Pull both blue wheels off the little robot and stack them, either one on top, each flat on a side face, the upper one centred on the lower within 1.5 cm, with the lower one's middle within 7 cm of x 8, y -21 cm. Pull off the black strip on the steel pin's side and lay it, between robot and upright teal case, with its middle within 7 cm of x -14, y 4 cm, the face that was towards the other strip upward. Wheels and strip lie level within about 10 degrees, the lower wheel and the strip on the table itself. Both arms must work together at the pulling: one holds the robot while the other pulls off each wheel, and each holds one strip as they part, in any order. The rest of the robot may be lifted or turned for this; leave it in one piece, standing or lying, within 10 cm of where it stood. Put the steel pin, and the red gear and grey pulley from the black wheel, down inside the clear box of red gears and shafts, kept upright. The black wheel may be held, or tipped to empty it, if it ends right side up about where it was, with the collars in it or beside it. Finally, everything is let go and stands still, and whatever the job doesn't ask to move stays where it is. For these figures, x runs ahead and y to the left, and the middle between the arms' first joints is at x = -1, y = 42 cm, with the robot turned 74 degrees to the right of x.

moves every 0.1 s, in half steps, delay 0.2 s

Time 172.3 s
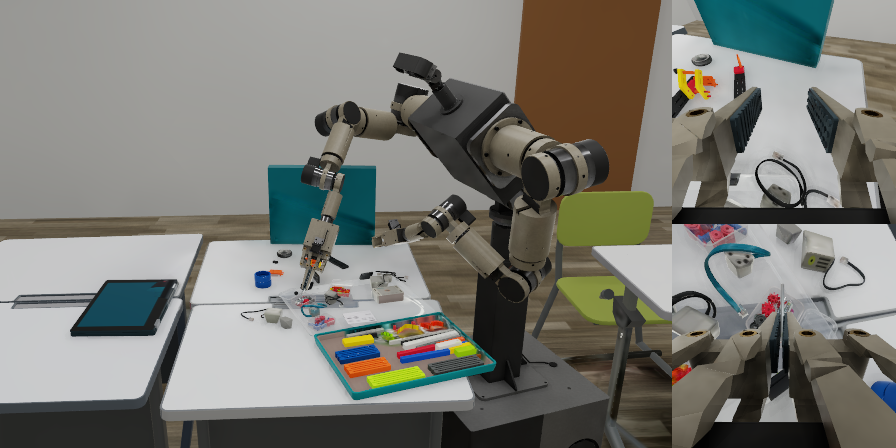C520 R478699663471577443404476517003e507598759 L533684711466546582592501538038e614678627

R498514495
R499506497500500500514
R501502498500500500509
R500500500500500500506e496508505
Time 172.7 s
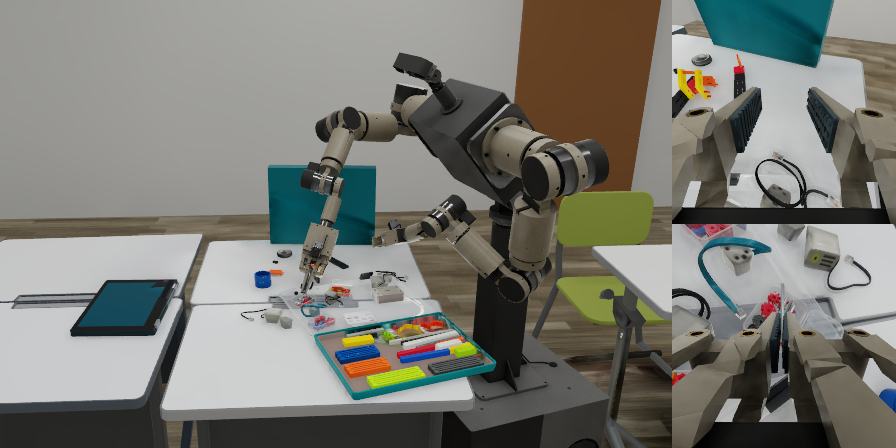C520 R478701662471576443404476516004e507601759 L533684711466546582592501538038e614678627

hold
hold
hold
R507470511
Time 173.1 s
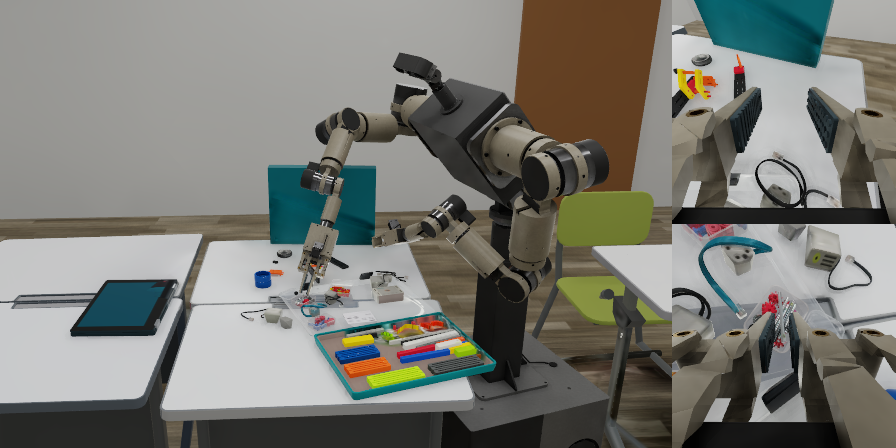C520 R478701662471576443404476516012e507601760 L533684711466546582592501538038e614678627

R513442524
R514438537500500500516
R521446546500500500516
R523450549501500503529
